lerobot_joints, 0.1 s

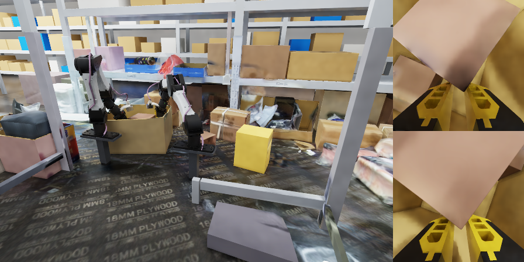R joints 38 154 137 -73 -26 -88, 357 101 179, -27 35 -90, 81 59 -1, 17. L joints 19 83 25 -20 34 70, 231 252 179, 35 -47 -81, -81 -58 -1, 17. Camera -907 -541 665, 89 25 -38, 28 -96 0
{"right_j1.pos": 38.4, "right_j2.pos": 153.9, "right_j3.pos": 137.3, "right_j4.pos": -73.1, "right_j5.pos": -25.7, "right_j6.pos": -87.9, "right_grip.pos": 18, "left_j1.pos": 19.2, "left_j2.pos": 83.1, "left_j3.pos": 25.2, "left_j4.pos": -20.1, "left_j5.pos": 34.2, "left_j6.pos": 69.8, "left_grip.pos": 18}

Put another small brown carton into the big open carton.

{"right_j1.pos": 42.9, "right_j2.pos": 158.5, "right_j3.pos": 140.5, "right_j4.pos": -69.3, "right_j5.pos": -31.6, "right_j6.pos": -90.1, "right_grip.pos": 17, "left_j1.pos": 18.0, "left_j2.pos": 89.1, "left_j3.pos": 22.5, "left_j4.pos": -6.5, "left_j5.pos": 37.7, "left_j6.pos": 66.6, "left_grip.pos": 17}
